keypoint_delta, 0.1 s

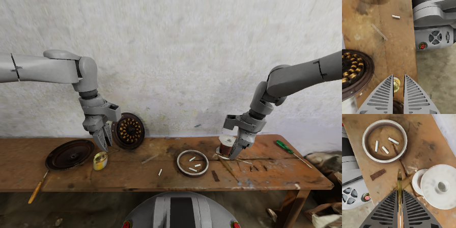R 282 516 470, -16 98 6, 40 1 92, 10. L -289 426 452, 0 100 0, -12 0 -99, 27. Base. Camera 595, -1 51 86, 100 2 0

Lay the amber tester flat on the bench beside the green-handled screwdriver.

R501490503505500503492499486 L500500500499500496501500505 B500500500
